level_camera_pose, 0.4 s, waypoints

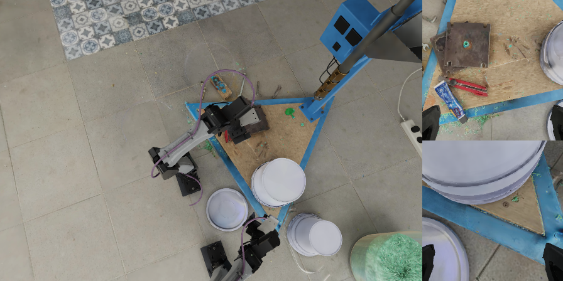R 228 1184 -37, 31 73 60, 84 9 -54, 90. L 121 956 332, 45 88 18, 35 2 -94, 90. Camera 1262, 0 96 27, 100 0 0
R557796241531573560584509446090 L530739333545588518535502406090

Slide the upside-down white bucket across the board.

R561792252539554575589501454090
